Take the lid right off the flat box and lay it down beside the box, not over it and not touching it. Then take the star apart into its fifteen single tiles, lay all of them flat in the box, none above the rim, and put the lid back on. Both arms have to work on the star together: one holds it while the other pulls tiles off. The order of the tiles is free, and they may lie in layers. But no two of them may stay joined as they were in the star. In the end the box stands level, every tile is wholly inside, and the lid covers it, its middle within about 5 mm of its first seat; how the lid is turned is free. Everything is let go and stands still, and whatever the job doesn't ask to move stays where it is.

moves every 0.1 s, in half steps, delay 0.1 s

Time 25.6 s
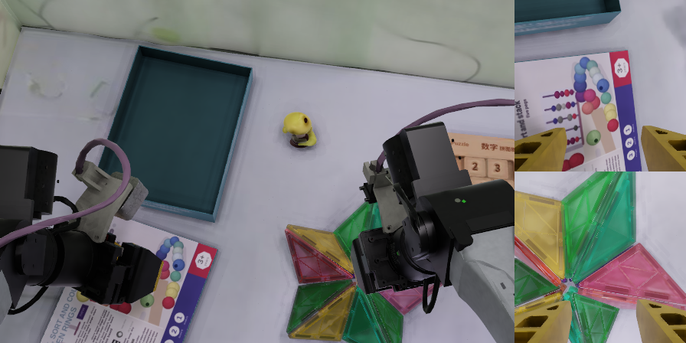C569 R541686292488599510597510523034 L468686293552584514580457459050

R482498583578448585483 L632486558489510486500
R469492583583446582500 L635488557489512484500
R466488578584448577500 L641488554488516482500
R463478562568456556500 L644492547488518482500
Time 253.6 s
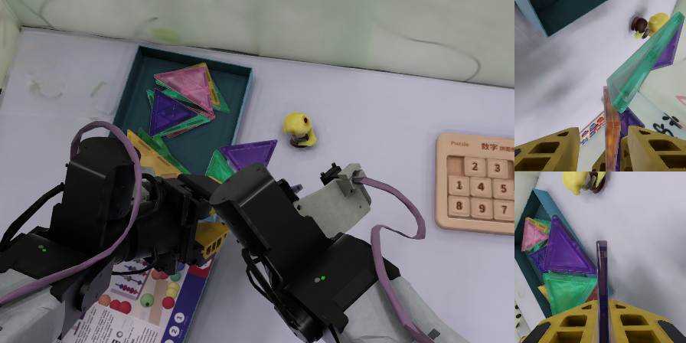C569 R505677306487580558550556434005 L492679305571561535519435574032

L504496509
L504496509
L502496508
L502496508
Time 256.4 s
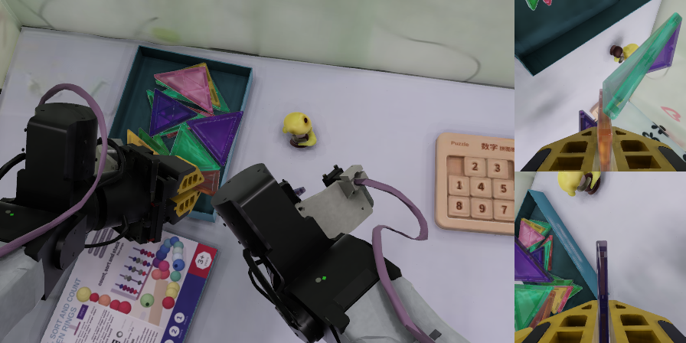C569 R506677305489581557551554433005 L482675313568562539518435573005

R483474518502466471495 L431488483527502532496
R470468532501444451495 L416492486532498539496
R461476540500430435495 L411500483533498543496
R461492542499422423495 L410512479529498545496
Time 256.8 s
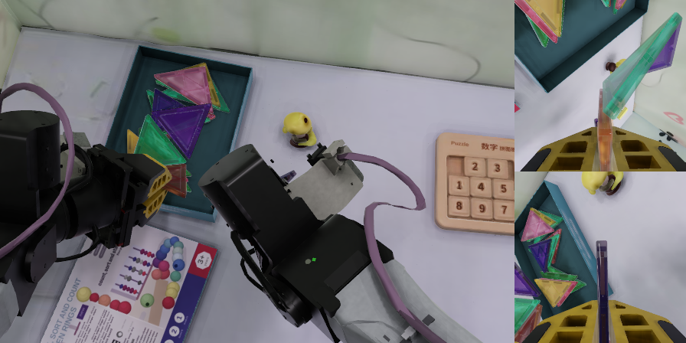C569 R503672309490582556566548442005 L473671313559563550525427564005

R465502537498416417495 L410522475525498546496
R466508537497414413495 L411522474525498546496
R467510539499414413495 L412520476528498548496
R467514541499412413495 L414518478528498548496
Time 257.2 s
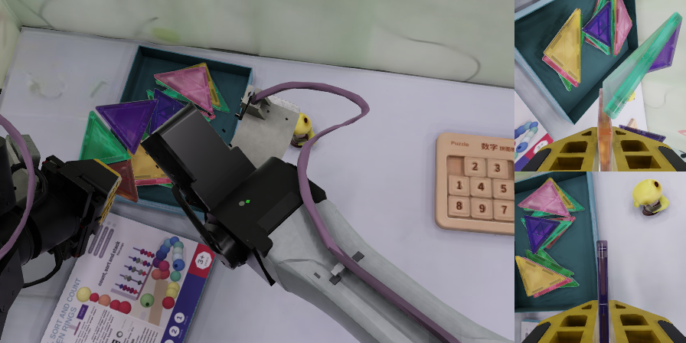C569 R495671317500585553597513480005 L457671312541565565539424552005

R467516541499412413495 L415516480528498548496
R468518545499414413495 L415514482530498547496
R466520545499414413495 L416510486530498547496
R466524543499414413495 L420506489532500547496
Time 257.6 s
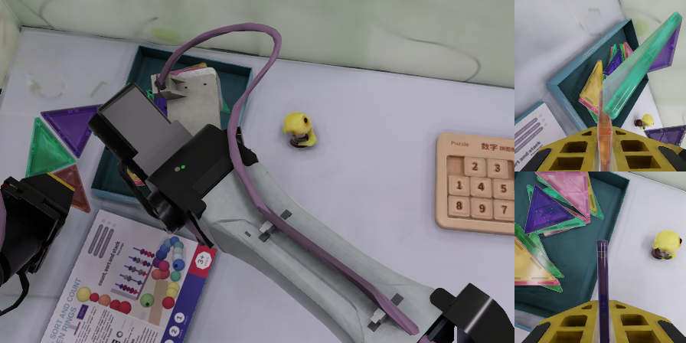C569 R489672323509583555596479516005 L444672309525562574550426545005

R466528543499414413495 L422498495534502546496
R468532543499414413495 L438496498530504541496
R468536543499414413495 L455494499527508535496
R472538536501422422495 L482492501521512524496
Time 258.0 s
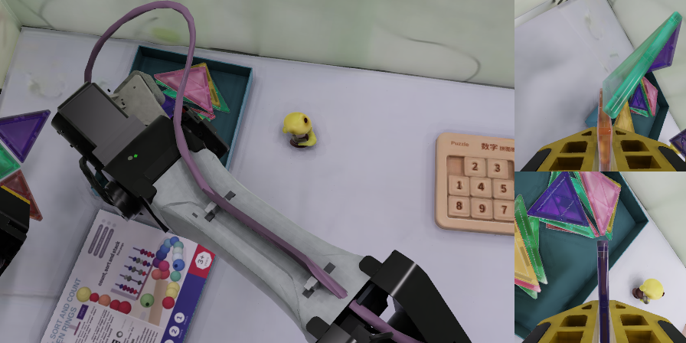C569 R483677329518579559566446552005 L431673308508556582561432540005

R474536532503430432495 L494492503516512517496
R481544526503452455495 L507494505510512510496
R489560518504470471495 L509496502509510506496
R499574515503484483495 L508500500507508505496
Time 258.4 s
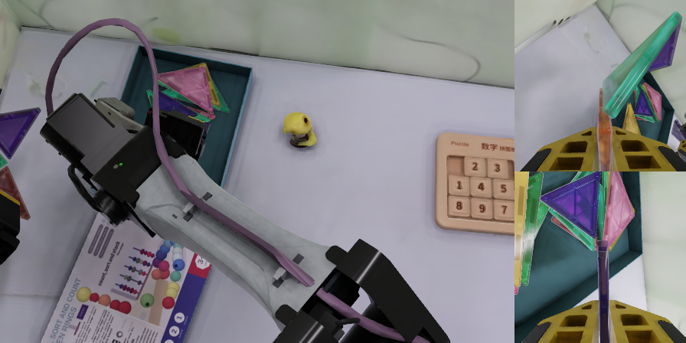C569 R480681333521573565529432567005 L428672308506553585567435536005

R503576514502492489495 L508500500507508503496
R501558516503496495495 L506500499505506503496
R499542516
R498530513
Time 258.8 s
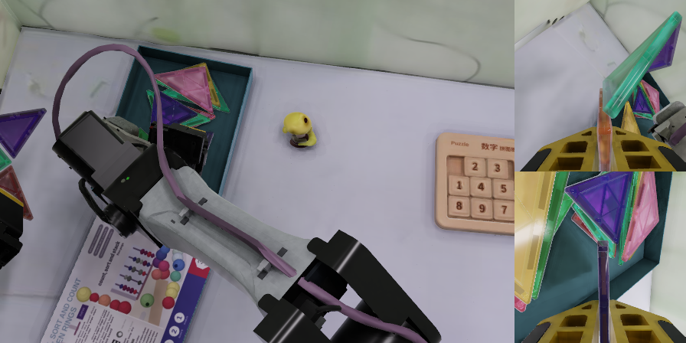C569 R480689333521572566521431569005 L429672308508551586569435532005

R500526512
R502524510
R503524507
R503524506
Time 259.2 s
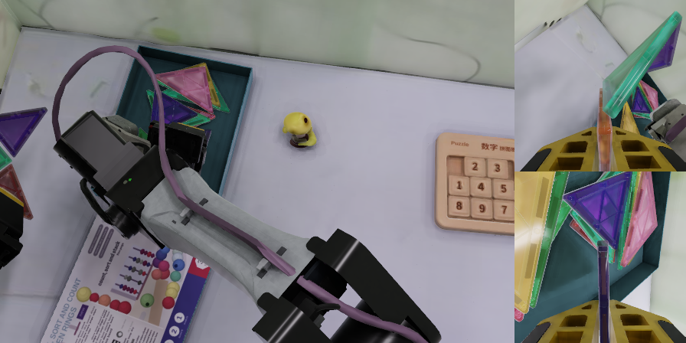C569 R479689334520572567522430568005 L429671308509550586570435531005

R505526505
R505524503
R505516503
R500504502
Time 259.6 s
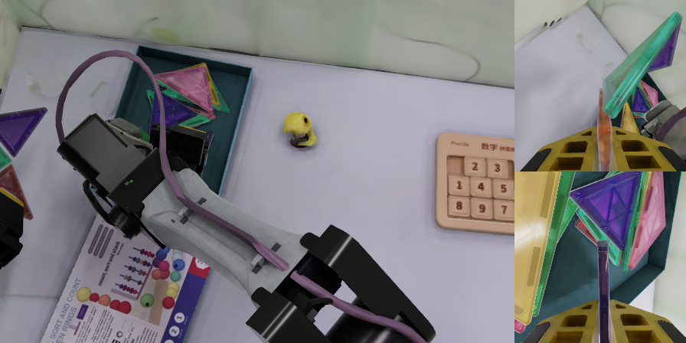C569 R480693334521572566521430569005 L429671308509550586570435531005

R498496502
R498496500
hold
hold
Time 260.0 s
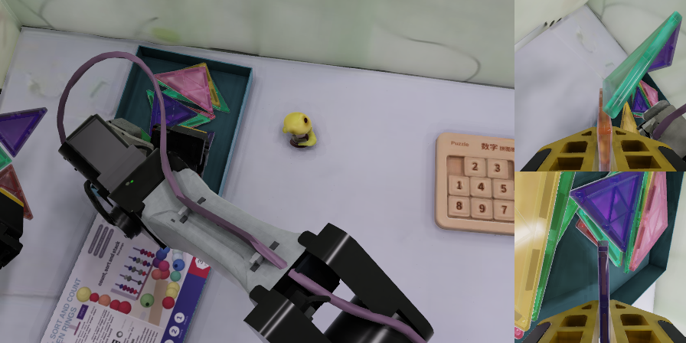C569 R480693334521571567521430568005 L429671308509550586570435531005

hold
R504496501
R508496500
R508496500500500500514
R506494501500500502511
R506494499498500502508
R502492500
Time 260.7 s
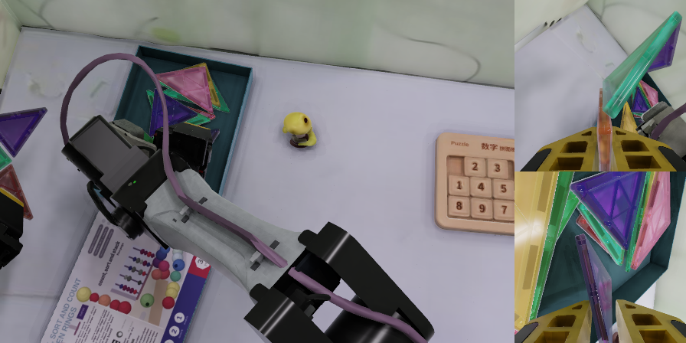C569 R481694334522571567520430568016 L429671308509550586570435531005

R500488500
R498488500
R497484494
R493480487
R492472479
R490466471
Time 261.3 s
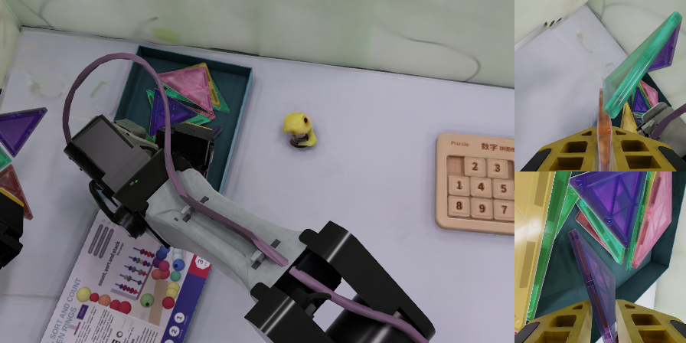C569 R482693334523571566520430568016 L429671308509550586570435531005

R489452465
R484442460
R496440460491522516516
R507442464481544528516
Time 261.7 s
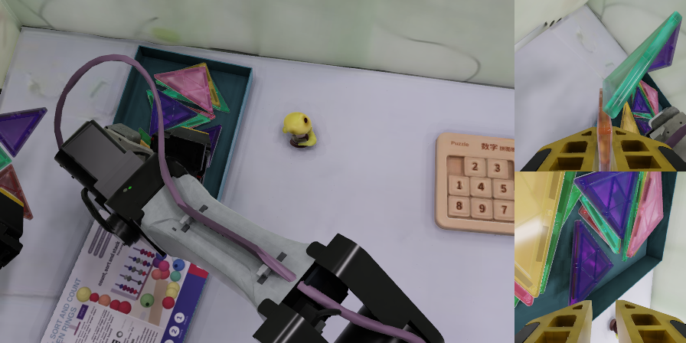C569 R480689330522572566521431569019 L429671308509550586570435531005

R524442467468568545509
R541460459457582551500
R564486451443592552500 L513502506497504505496
R570504441435594551500 L527504511496508509496
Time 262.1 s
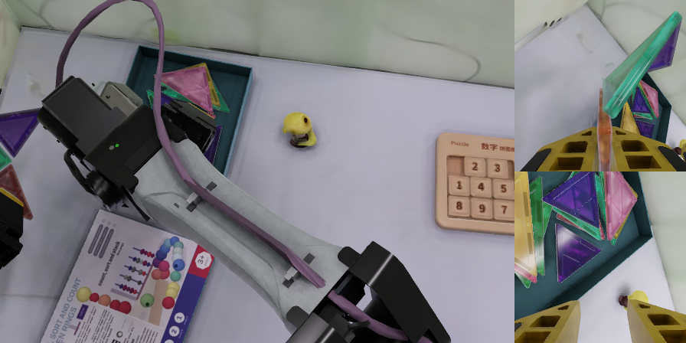C569 R484674330519585550561450561031 L429671308508550586570435531005

R562512433433594552500 L552506516494516520496
R554508430431594554500 L569506521493522528496
R546500432434594558500 L580506521492524534496
R539488437436594559500 L578506522493522538496
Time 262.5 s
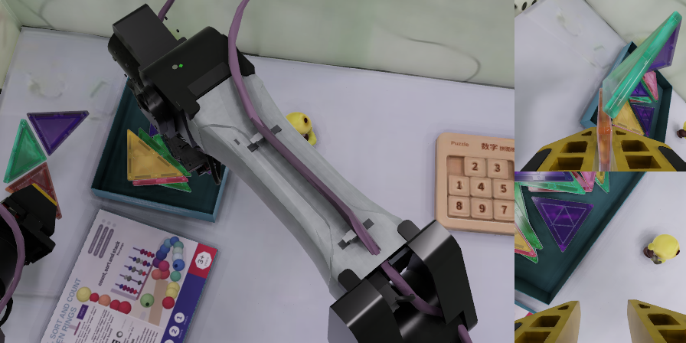C569 R494674326511597521591482538031 L440674310515554583578443524005

R533476441439594563500 L573502518496522542496
R531462441441594564500 L571492521500520543496
R527452442444594566500 L571488517502520542496
R522446447446594568500 L574488514504522542496
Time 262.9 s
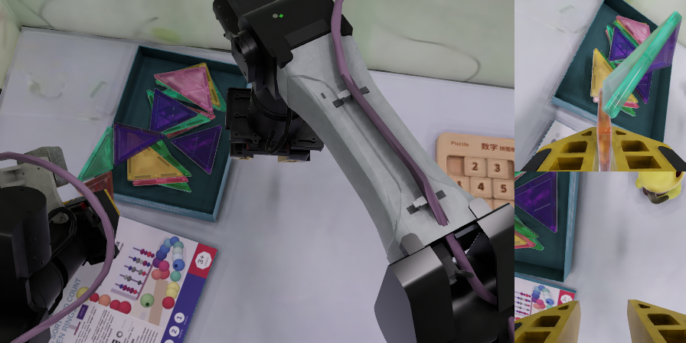C569 R505674322486599494599514491031 L456679310520564574591459511005

R519448451446592568500 L574490506504522542496
R515448460448592569500 L576492502502522542496
R500458467453584564500 L577488495502524542496
R487468474459576561500 L578490491500524541496
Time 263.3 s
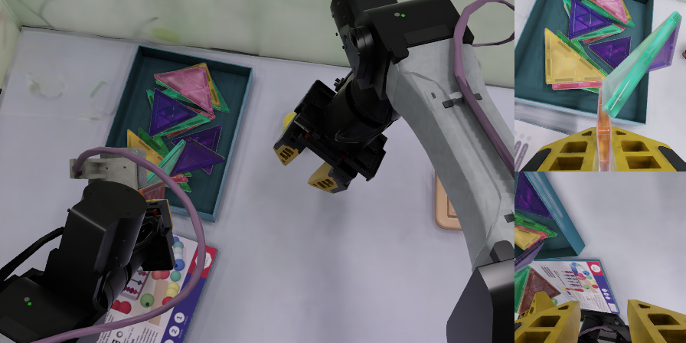C569 R515670315453587486575531441031 L472681308519571568597478495005

R473472487474550544500 L576490481498524541496
R469472496486528531500 L575492477498524541496
R473472505496512521500 L569484476497522539496
R480478500497506515500 L561480478497520539496
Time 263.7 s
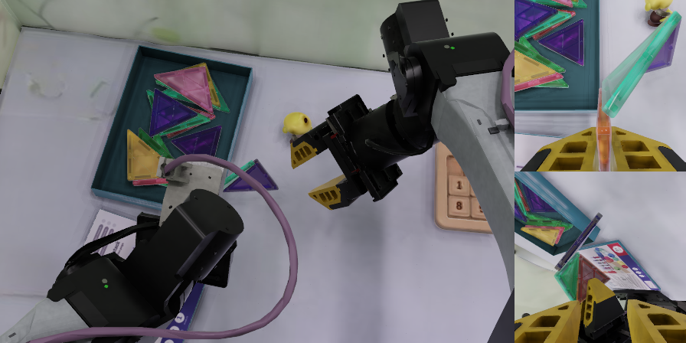C569 R515670312436576491551533420031 L487681304518577562597496477005

R484480493496502511500 L544474485499512529496
R486482491496500509500 L529474492502504520496
R490484492497500507500 L507482497503498514496
R492488491 L498490498502496512496
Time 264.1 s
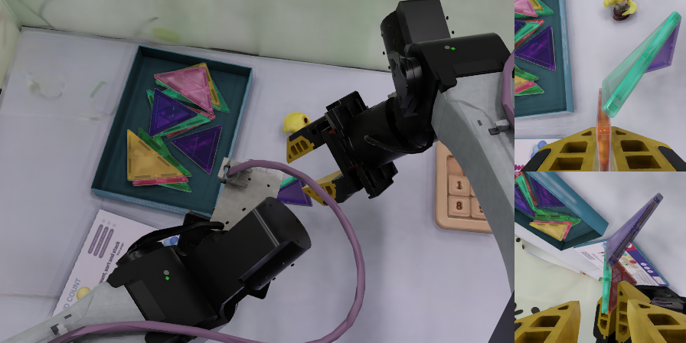C569 R513668313432573492548535419031 L496678302515579559595506468005

R497492493 L494494499502496510496
R498498492 L496492501503496507496
R499502496 L500490502503498506496
L503490504
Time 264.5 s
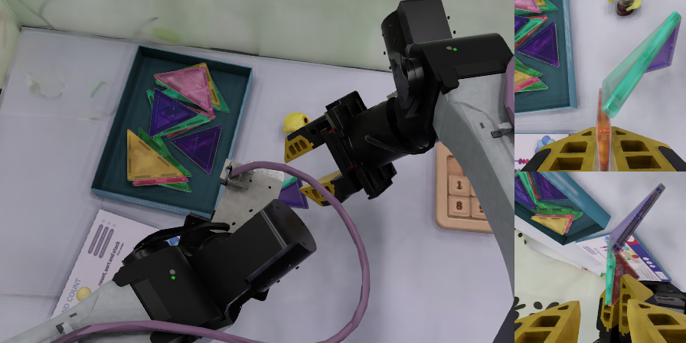C569 R513667312431572491547535419031 L495678301512580559595509469005

L501492504
L498496502
hold
hold
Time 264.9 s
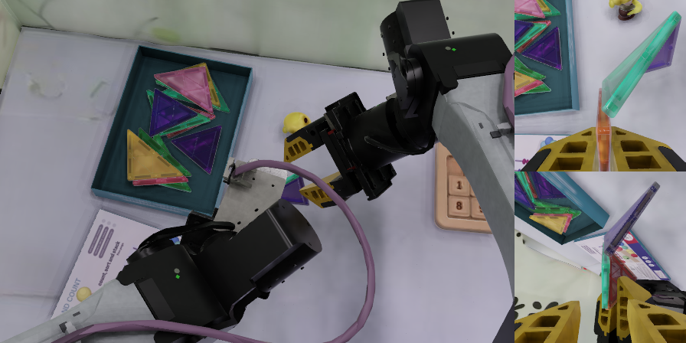C569 R512667312431572491547534419031 L495677302510579560595511470005

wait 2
R494512499498500500500
R487520496494500503500
R482528493493498503500
R480534494491500506500
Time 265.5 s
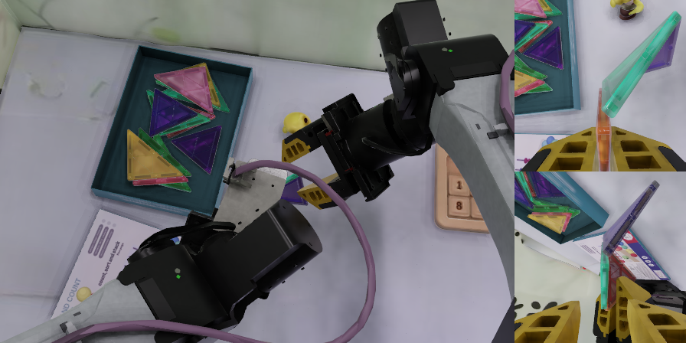C569 R512667311431572490548534419031 L495677302510579560595511470005

R483532497493500505500
R484532501493502503500
R484528503494502503500
R482528503
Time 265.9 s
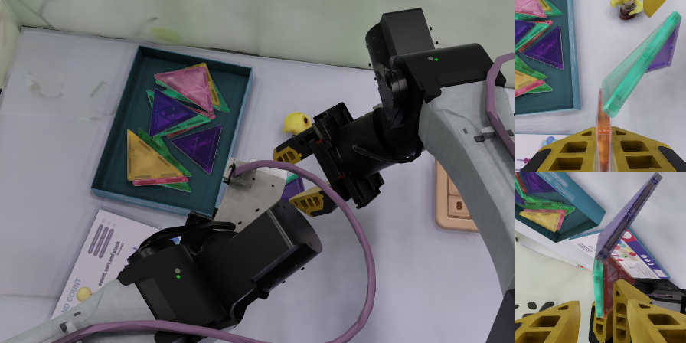C569 R509670310430571488548534419031 L495677302510579560595511470005

R482530503
R484528503
R487524505
R489520506
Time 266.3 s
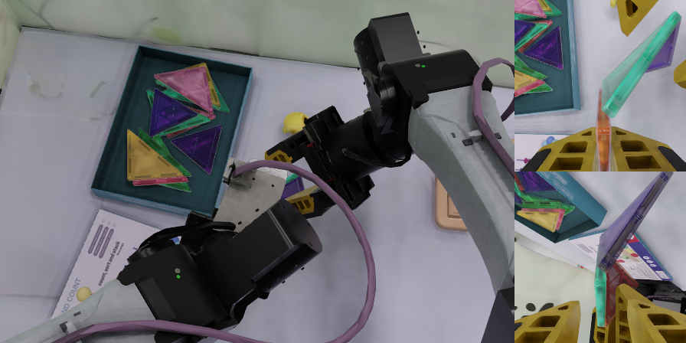C569 R507671309430570488548534419031 L495677302510579560595511470005

R491518508
R495518505
R497518505
R497516505
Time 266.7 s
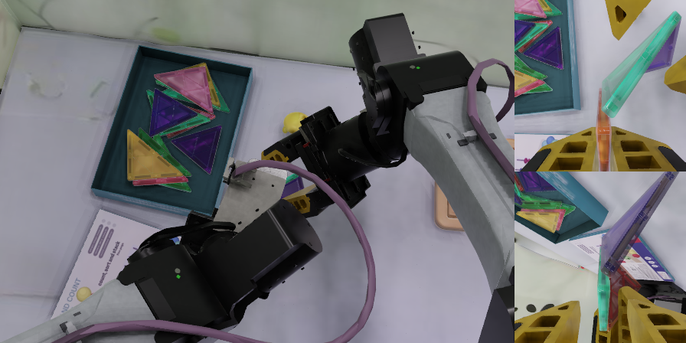C569 R506672310430570488548533419031 L495677302510579560595511470005

R497516505
R496514503
R498510500
R500504500
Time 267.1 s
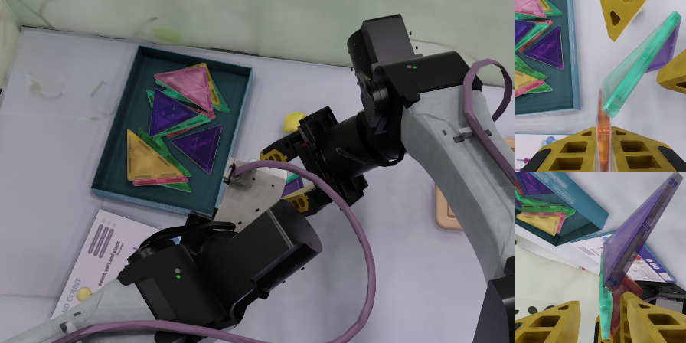C569 R506673310430570487547533418031 L495677302510579560595511470005

hold
hold
hold
R500500500500500500468
R500500500500500500468
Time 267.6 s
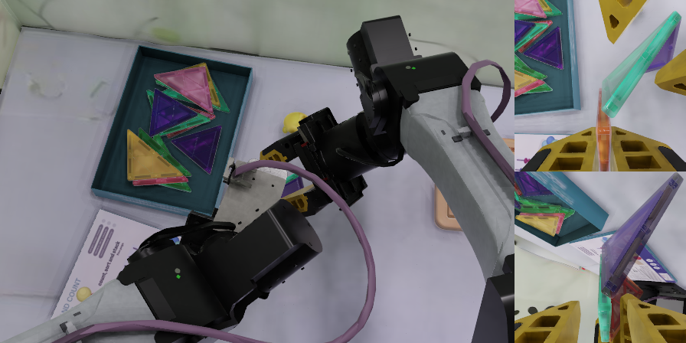C569 R506674310429570487547532418022 L495677302510579560595511470005

R500500500500500498488
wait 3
L505504493
L508508486
L508514478
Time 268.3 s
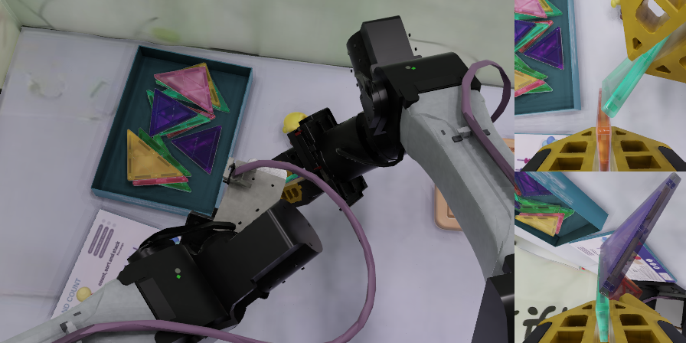C569 R506674310429570487547532418005 L495677302510579560595511470005

L509520472
R499498504 L507516464
R497498507 L504512458
R498496513507500503496 L497508452
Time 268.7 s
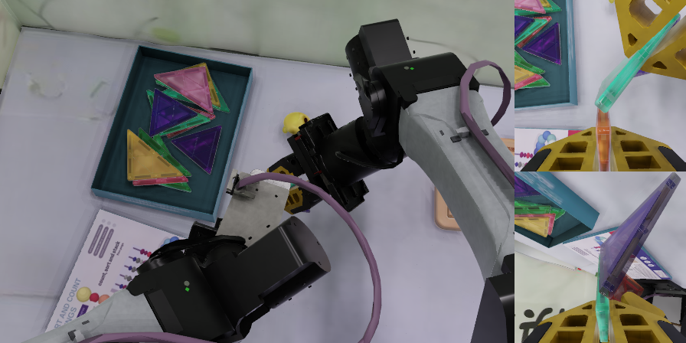C569 R506674308431570484548528417005 L496678299509578562595512471005

R498496513507500503496 L490504449
R501496504 L461506467491496496496
R502496498 L441510481487496494496
R511492496517480484496 L422518507475496489496
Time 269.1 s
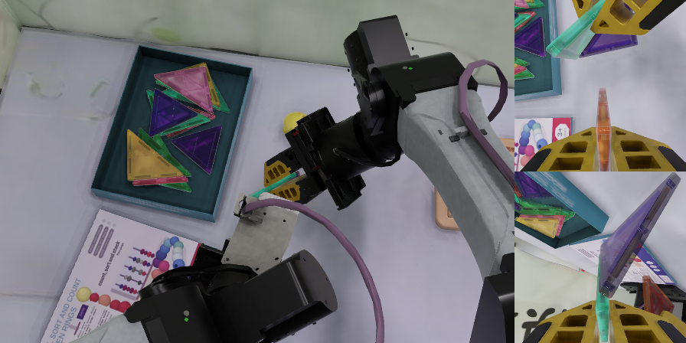C569 R505674311430570488547533418005 L498676293516578560595505468005

R519488494536460466496 L412520529468498484496
R529496492554442451496 L415524547461504479496
R537508483560434441496 L432524550458514474496
R553524469558432432496 L440524559458516472496
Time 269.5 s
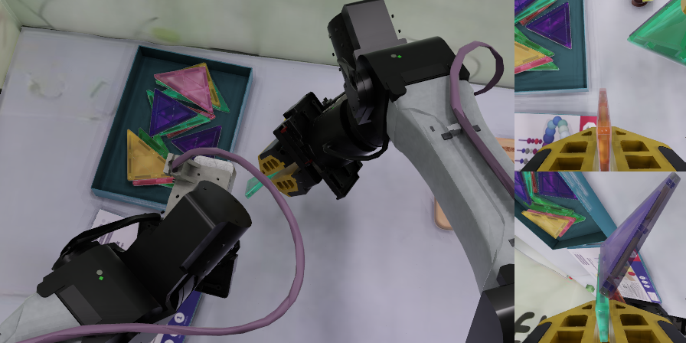C569 R504672314440580493564543436005 L486677300523584549596489473005

R568524460557434426496 L435520572460512473496
R577528446556436420496 L429516587463504477496
R583536433549438415496 L421518597466496480496
R585542422544438410496 L414518611468488484496
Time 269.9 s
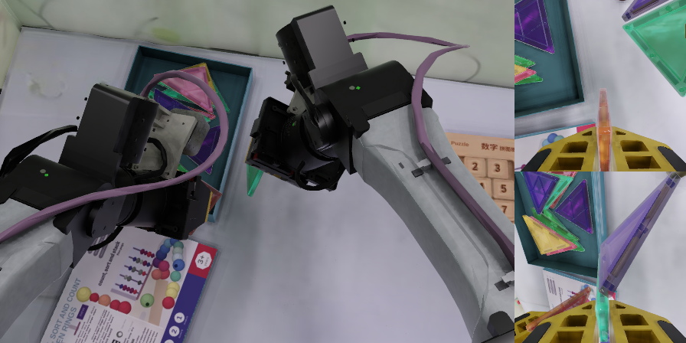C569 R503673319463591521591540486005 L483678310552584516583455467005

R585546414539440407496 L405518631473482489496
R586550406536440403496 L401518650478478492496
R586554398533442400496 L396520669485474497496
R579556393531440398496 L398528679494474501496
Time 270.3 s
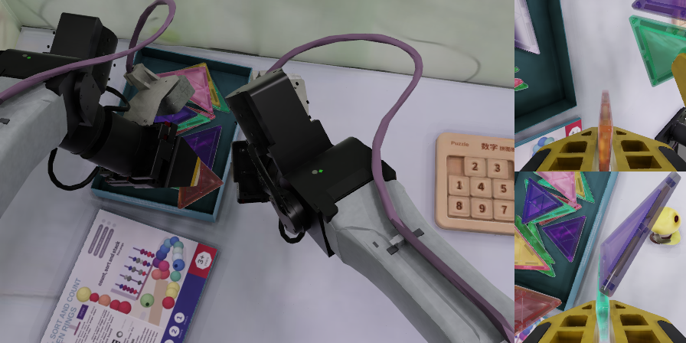C569 R505677317484588544598509516005 L479678321565576495574435480005

R543520441553434414496 L428534630482486491496
R516494501574436431496 L486532542468502482496
R502482522584436439496 L512528498465508478496
R489474529587436444496 L513520473470506481496
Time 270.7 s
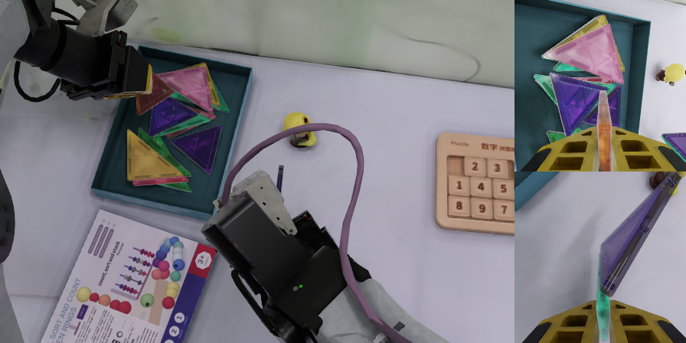C569 R510688301503583555579464549005 L465684349564576503576436488005

R483464530588438448496 L512514469479504484496
R485452536571460468496 L513514471483502487496
R487440537552480486496 L515518475486500489496
R491438536536496499496 L513520475486500489496
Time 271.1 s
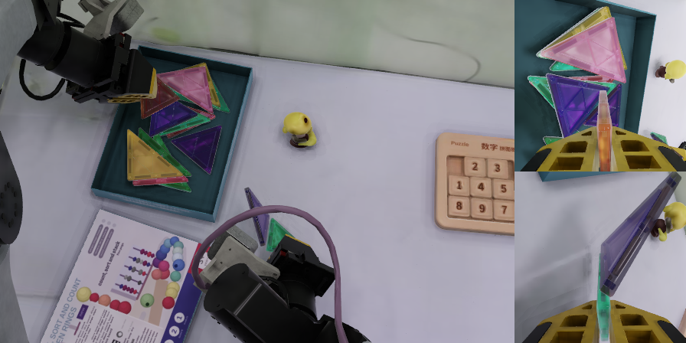C569 R508691300499564577548433557005 L466687348567575498574434490005

R498454523525502501496 L513522473486500489496
R505468513519504502496 L511520473486500489496
R508472511515506503496 L509516474486500491496
R507478507511506504496 L509512474484500491496
